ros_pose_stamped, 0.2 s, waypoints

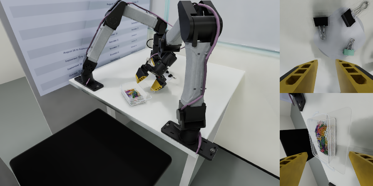R 115 -17 66, -51 40 -76, 69 -34 -64, 94. L 344 82 56, -1 1 -100, -62 -78 0, 38. Camera -410 -424 471, 63 53 -56, 65 -76 0
right_pose: {position: {x: 0.1150, y: -0.0173, z: 0.0664}, orientation: {x: -0.808, y: -0.478, z: 0.123, w: 0.320}}
right_gripper: {position: 0.0944}
left_pose: {position: {x: 0.3437, y: 0.0820, z: 0.0559}, orientation: {x: -0.944, y: 0.328, z: 0.006, w: 0.003}}
left_gripper: {position: 0.0381}

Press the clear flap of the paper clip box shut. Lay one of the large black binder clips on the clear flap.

right_pose: {position: {x: 0.1113, y: 0.0006, z: 0.0583}, orientation: {x: -0.811, y: -0.476, z: 0.085, w: 0.330}}
left_pose: {position: {x: 0.3461, y: 0.0807, z: 0.0557}, orientation: {x: -0.944, y: 0.328, z: 0.007, w: 0.004}}
